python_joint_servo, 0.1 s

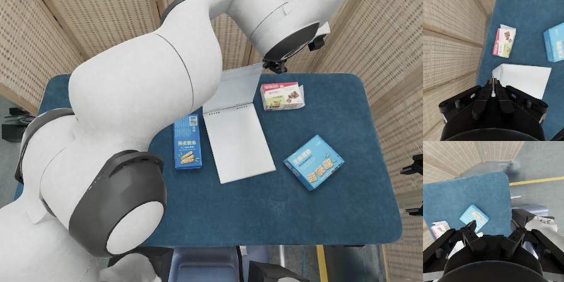R joints -9 -33 -17 -147 -9 114 25, 328 -424 318, -1 1 -100, -100 0 1, 85. L joints -5 32 -32 -81 33 114 -26, 665 -73 301, 25 11 -96, -86 -42 -27, 4. Camera 178 33 873, 35 4 -94, 14 -99 1
right.servo_j([-0.165, -0.577, -0.294, -2.564, -0.166, 1.990, 0.442])
right.gripper.move(0.085)
left.servo_j([-0.095, 0.555, -0.564, -1.417, 0.576, 1.997, -0.449])
left.gripper.move(0.004)

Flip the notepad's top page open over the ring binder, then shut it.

left.servo_j([-0.128, 0.692, -0.539, -1.197, 0.575, 1.903, -0.378])
left.gripper.move(0.000)
